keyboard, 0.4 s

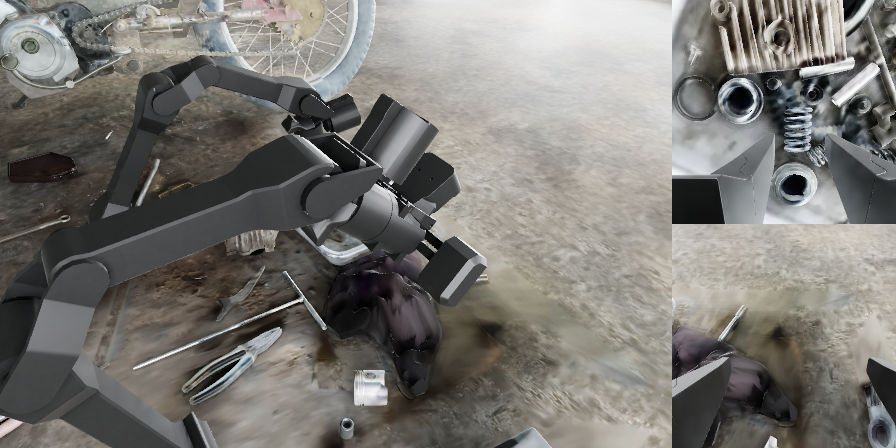R 122 394 462, 63 67 39, 52 1 -85, 86. L -39 621 919, 9 98 17, 89 0 -46, 32. Camera 673, 0 61 79, 100 0 0

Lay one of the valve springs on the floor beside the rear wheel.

L> d1 f24 w3 e1
